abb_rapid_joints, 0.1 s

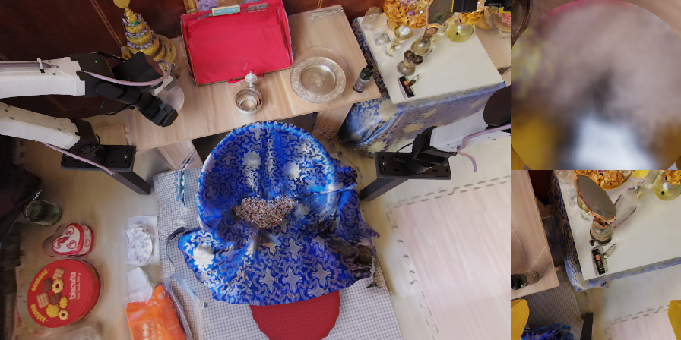R joints -12 77 97 -83 -5 -10, 278 -510 305, 46 0 -89, 0 -100 0, 94. L joints -60 66 36 -42 -10 -18, 142 282 68, 31 -18 -93, -63 -77 -6, 93. Camera -298 -14 816, 32 1 -95, 3 -100 0
T_ROB_R: MoveAbsJ [-11.9,77.3,97.2,-83.2,-4.7,-10.2], vmax, fine, tool0;
T_ROB_R: g_MoveTo 94.0;
T_ROB_L: MoveAbsJ [-59.7,65.9,36.2,-42.0,-9.9,-18.1], vmax, fine, tool0;
T_ROB_L: g_MoveTo 92.7;

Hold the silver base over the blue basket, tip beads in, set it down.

T_ROB_L: MoveAbsJ [-56.2,64.8,30.0,-36.2,-5.2,-14.8], vmax, fine, tool0;
T_ROB_L: g_MoveTo 86.8;
